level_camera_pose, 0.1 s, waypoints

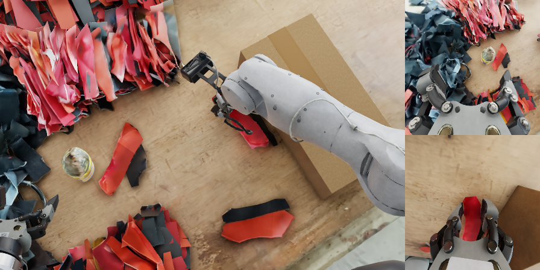R 49 1096 372, -19 97 18, 70 1 72, 39. L -340 906 117, -6 59 80, 100 1 7, 121. Camera 1119, 0 97 26, 100 0 0
R512774343481597518570501572039 L415727279494559580600501507121

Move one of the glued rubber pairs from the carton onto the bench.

R512776342481597518569501572053
